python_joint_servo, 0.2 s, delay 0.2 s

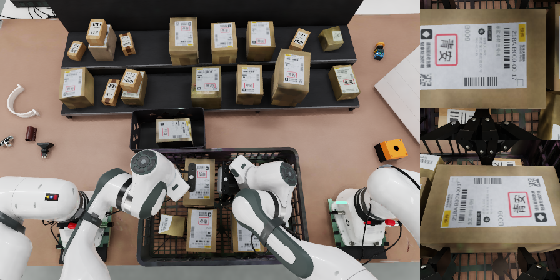R joints -14 -59 108 -142 126 139 -87, 71 14 64, 3 57 -82, 100 -3 2, 89. L joints -4 -78 -91 -158 -94 105 68, 77 148 83, -1 -16 -99, -100 2 1, 0. Camera -90 32 1040, 34 0 -94, -1 -100 -1
right.servo_j([-0.247, -1.022, 1.882, -2.474, 2.192, 2.421, -1.525])
right.gripper.move(0.089)
left.servo_j([-0.065, -1.361, -1.587, -2.759, -1.645, 1.837, 1.183])
left.gripper.move(0.000)

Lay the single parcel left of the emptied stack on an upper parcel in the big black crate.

right.servo_j([-0.139, -0.974, 1.755, -2.545, 2.126, 2.400, -1.512])
right.gripper.move(0.049)
left.servo_j([-0.120, -1.342, -1.472, -2.795, -1.505, 1.763, 1.196])
left.gripper.move(0.040)
